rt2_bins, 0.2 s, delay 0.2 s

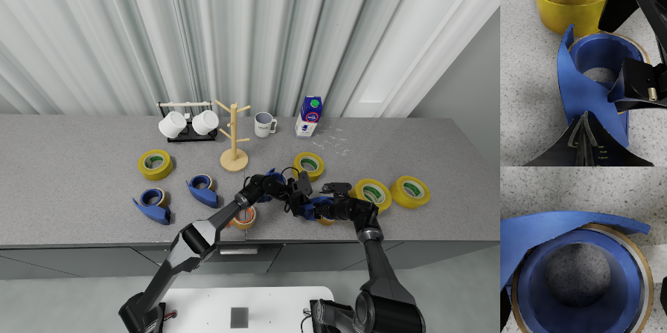R 317 -335 49, 39 -4 -92, -3 -100 4, 100. L 344 -246 72, 2 -80 -60, -100 -3 0, 0. Camera 0 1 783, 57 -5 -82, -2 -100 4

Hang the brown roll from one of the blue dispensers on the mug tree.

0 128 127 128 127 129 129 54 127 127 129 128 128 128 255
